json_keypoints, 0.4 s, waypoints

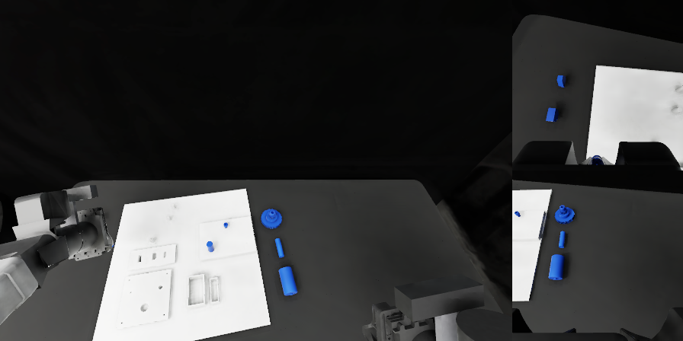R 254 -201 165, 68 11 -72, 15 -99 -1, 49. L 448 371 72, 61 15 -78, 24 -97 0, 10. Camera 217 17 621, 65 -3 -76, -2 -100 2
{"right": {"points": [172.2, -214.3, 251.5, 249.0, -167.1, 165.0, 259.4, -235.6, 164.6]}, "left": {"points": [375.1, 353.3, 165.8, 451.4, 356.9, 72.1, 444.1, 385.8, 72.0]}}

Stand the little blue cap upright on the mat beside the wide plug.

{"right": {"points": [172.3, -214.3, 251.5, 249.0, -167.2, 165.0, 259.4, -235.5, 164.6]}, "left": {"points": [363.6, 396.4, 160.2, 439.9, 416.6, 69.2, 432.4, 435.1, 69.2]}}
